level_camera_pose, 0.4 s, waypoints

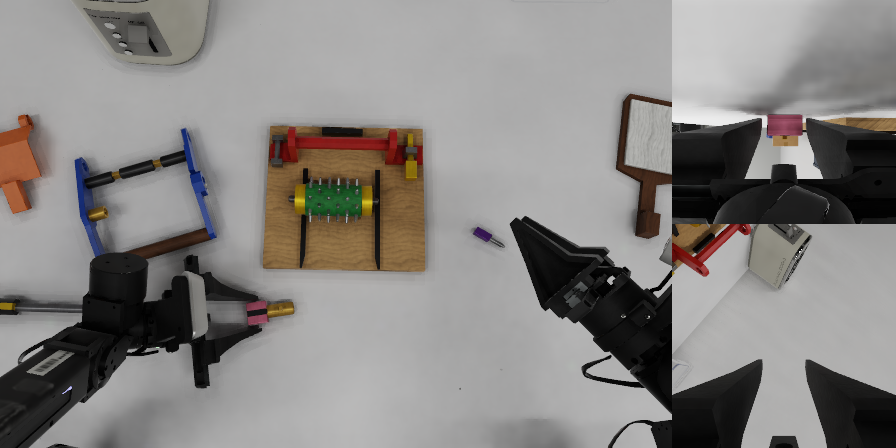R 180 490 115, -62 15 77, -51 -82 -26, 37. L -114 749 55, 86 49 13, -15 0 99, 41. Camera 759, 0 97 24, 100 0 0
R545622279438515577449418474037 L472687264586549513485500599041

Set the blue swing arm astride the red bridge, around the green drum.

R545622279437515577449418474038 L463683264585551514483501599041
